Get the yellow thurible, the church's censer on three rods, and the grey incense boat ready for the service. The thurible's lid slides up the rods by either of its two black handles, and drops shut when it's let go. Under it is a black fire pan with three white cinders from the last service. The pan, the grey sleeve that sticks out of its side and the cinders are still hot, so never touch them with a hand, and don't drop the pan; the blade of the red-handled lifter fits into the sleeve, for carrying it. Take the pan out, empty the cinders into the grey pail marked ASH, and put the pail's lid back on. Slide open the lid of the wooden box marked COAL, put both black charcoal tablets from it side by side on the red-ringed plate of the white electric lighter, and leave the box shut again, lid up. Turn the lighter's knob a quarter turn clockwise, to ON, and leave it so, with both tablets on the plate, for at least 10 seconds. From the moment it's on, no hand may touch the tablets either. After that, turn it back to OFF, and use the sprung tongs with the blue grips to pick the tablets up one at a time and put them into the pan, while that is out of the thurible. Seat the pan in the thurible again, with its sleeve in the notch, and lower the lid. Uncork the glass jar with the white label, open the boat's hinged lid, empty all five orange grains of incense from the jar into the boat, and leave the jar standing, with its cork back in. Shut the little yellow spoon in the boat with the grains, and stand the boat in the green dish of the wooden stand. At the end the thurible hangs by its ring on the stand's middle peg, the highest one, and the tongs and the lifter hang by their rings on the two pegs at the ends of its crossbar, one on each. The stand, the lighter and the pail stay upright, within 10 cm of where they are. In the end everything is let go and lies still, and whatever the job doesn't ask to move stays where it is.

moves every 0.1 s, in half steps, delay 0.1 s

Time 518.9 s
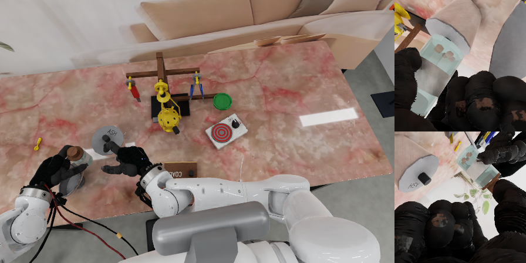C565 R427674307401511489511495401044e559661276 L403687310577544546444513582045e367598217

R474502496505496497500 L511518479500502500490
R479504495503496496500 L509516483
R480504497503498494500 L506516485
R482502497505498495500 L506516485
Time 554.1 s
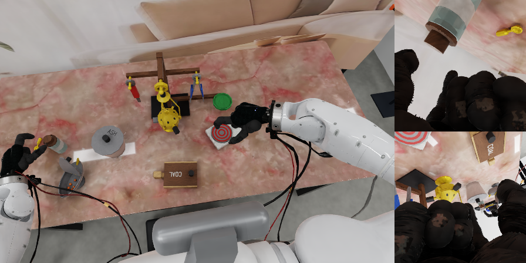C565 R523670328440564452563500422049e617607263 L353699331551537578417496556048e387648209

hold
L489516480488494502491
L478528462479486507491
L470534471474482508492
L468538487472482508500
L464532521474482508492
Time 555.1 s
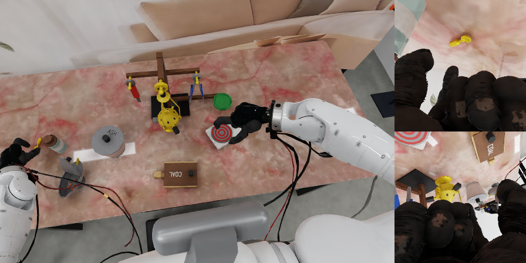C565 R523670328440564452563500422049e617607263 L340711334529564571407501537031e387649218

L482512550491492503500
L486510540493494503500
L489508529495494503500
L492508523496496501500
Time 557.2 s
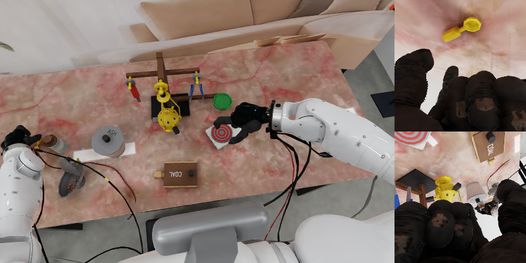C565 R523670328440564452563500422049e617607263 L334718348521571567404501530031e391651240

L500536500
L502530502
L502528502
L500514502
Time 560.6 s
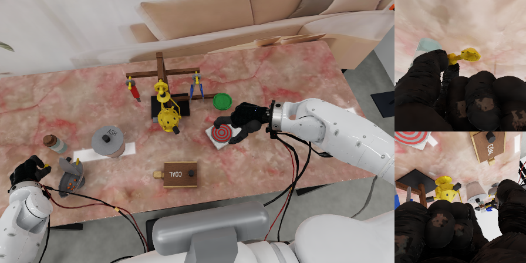C565 R523670328440564452563500422049e617607263 L360709313529573562409501541008e387641196

L552490449498508502495
L533496467
L536492475500506500495
L552484476500508502495
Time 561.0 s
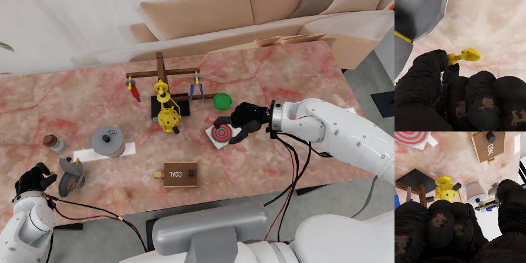C565 R523670328440564452563500422049e617607263 L367707307531573561410502544008e387637190

L565486472498508500495
L564486480498510500495
L561486487498510500495
L535512493
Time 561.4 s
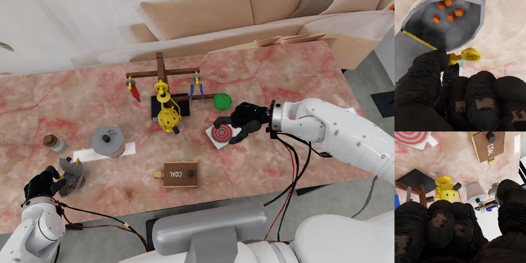C565 R523670328440564452563500422049e617607263 L381705302535574557413502550008e388635186

L513540496
L500546498
L500538500
L500520502502500500517
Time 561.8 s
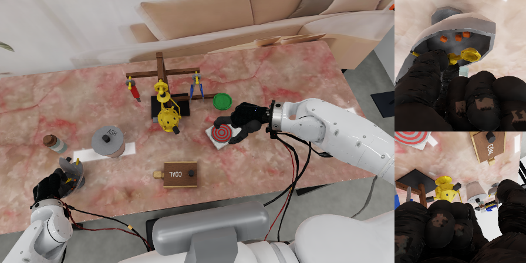C565 R523670328440564452563500422049e617607263 L382712302535574557414503551009e389637187

L500506502500500500517
L500498502500500500510
hold
L502474502
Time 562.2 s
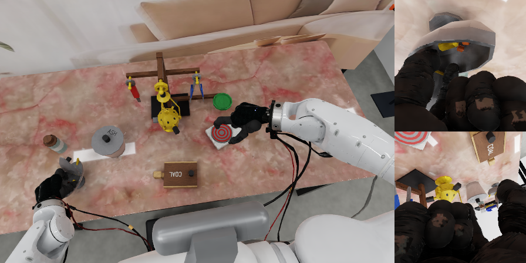C565 R523670328440564452563500422049e617607263 L382713302535574557414503551019e389637187

L500452502
L500442502
L500446500
L500468500
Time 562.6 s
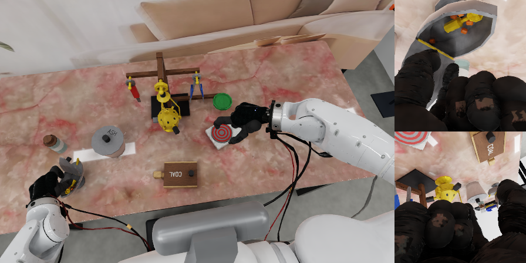C565 R523670328440564452563500422049e617607263 L382702302535574557414503550019e388633185

L500488500
hold
hold
hold
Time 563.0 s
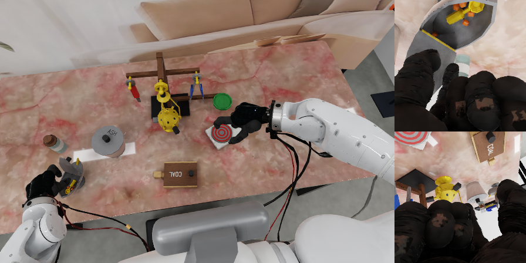C565 R523670328440564452563500422049e617607263 L382701302535574557414502551019e386629185

L501472504497510506500
L501444508494520513500
L502418512493528517505
L504412511491532519505
L502420512491534521505
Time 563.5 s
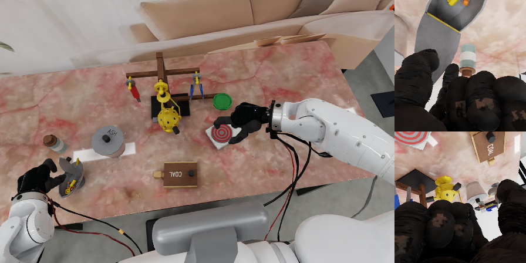C565 R523670328440564452563500422049e617607263 L382687304537581545424498565023e382621185

L500430512489532521500
L498448512489532521500
L500460514491532521500e495492503
L498478512491532521505e495502507
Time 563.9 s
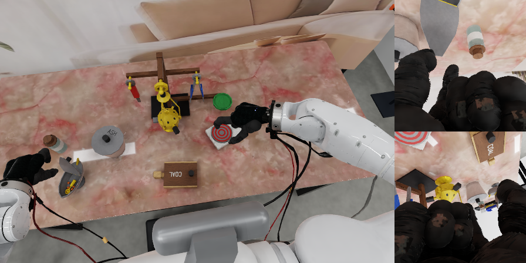C565 R523670328440564452563500422049e617607263 L383677306533590529443495582026e379613187

L496482514493530519505
L496492514491530519505
L498498512489530519500
L496506512489530519500
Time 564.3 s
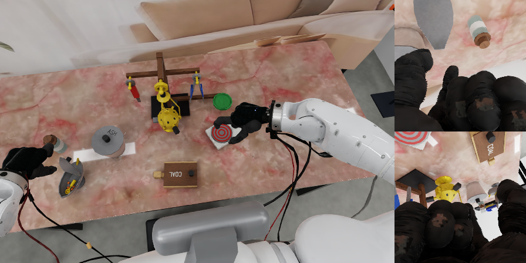C565 R523670328440564452563500422049e617607263 L384675309525596514467495594032e376612191

L496508512489532521500e486498528
L498512510489532521500e485500530
L500512514491530519500
L500518512491530519500
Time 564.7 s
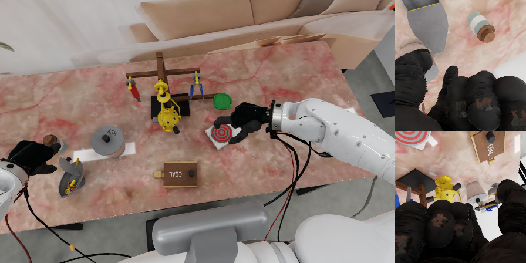C565 R523670328440564452563500422049e617607263 L384677310514599503488498599032e373610197

L500522512489532519500
L501526508487532518500
L500526510489530519500
L499538504495516509500
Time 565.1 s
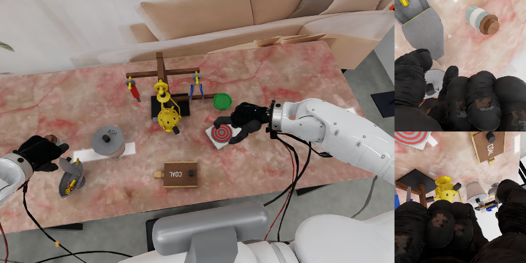C565 R523670328440564452563500422049e617607263 L384681313499600494510506599032e370607204

L500550500
L495550481506500499500
L495538469514500498500
L492522450521498495491
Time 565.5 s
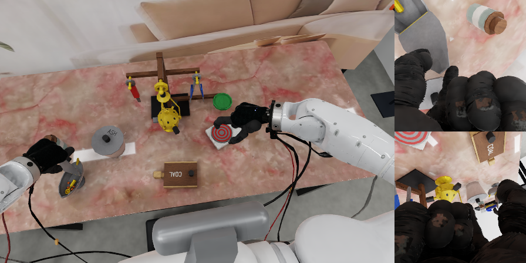C565 R523670328440564452563500422049e617607263 L383689311498600501512500599032e371607203

L493506442529500494491e552552389
L489506442533498493495e561554392
L493508452536498489500
L488514458535498493500
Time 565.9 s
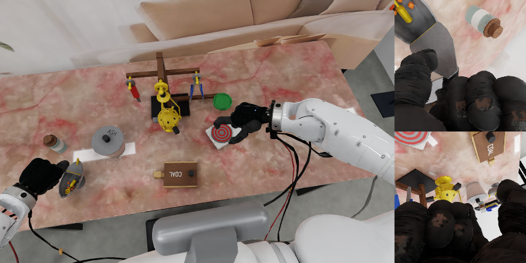C565 R523670328440564452563500422049e617607263 L382689302502597526513474596024e379615187

L485524455533496495500
L488530458533498493500e539540468
L488532462535498493500e538550478
L482532471529496494506
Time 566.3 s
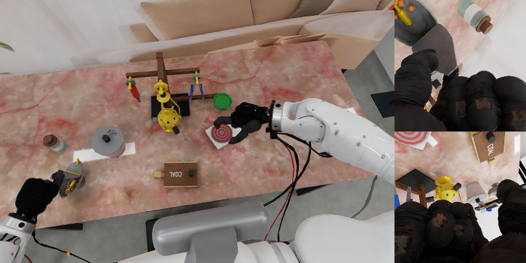C565 R523670328440564452563500422049e617607263 L379693294506586551511449585023e386621180

L480534475521498495506
L476532486502500498516
L471534491486498502515
L484516500490500502507
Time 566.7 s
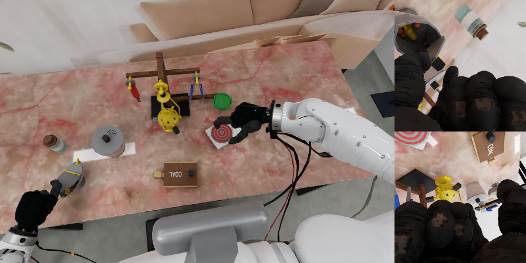C565 R523670328440564452563500422049e617607263 L375699291506584554510446583039e388626180

L489514492491500503508
L488520486492500501507
L488520484492500501500
L494514489494500501500
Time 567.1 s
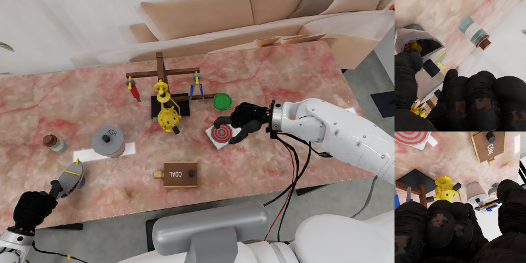C565 R523670328440564452563500422049e617607263 L373702289505587550510450586045e387624180

L493498483494502501500
L490484476
L492486485
L499496494
